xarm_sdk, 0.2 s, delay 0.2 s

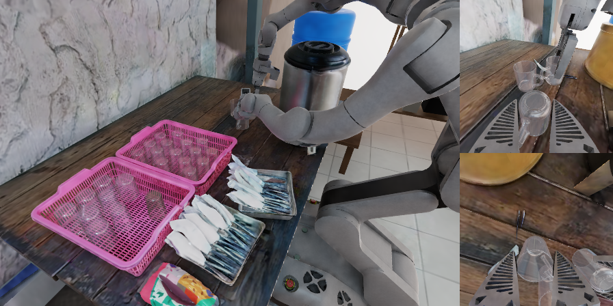R 579 -428 73, 13 4 -99, -31 95 0, 81. L 580 -270 68, 37 -74 -57, -89 -45 0, 70. Camera 150 787 681, 35 -72 -60, -90 -43 0
right.set_servo_cartesian([579.1, -427.9, 72.8, -179.9, 7.6, -161.8])
right.set_gripper_position(576)
left.set_servo_cartesian([580.2, -269.7, 68.1, 179.7, -55.4, -63.1])
left.set_gripper_position(499)

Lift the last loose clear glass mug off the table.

right.set_servo_cartesian([582.6, -423.5, 71.9, -180.3, 8.2, -161.8])
right.set_gripper_position(526)
left.set_servo_cartesian([579.7, -269.2, 65.5, 179.8, -54.9, -63.2])
left.set_gripper_position(437)
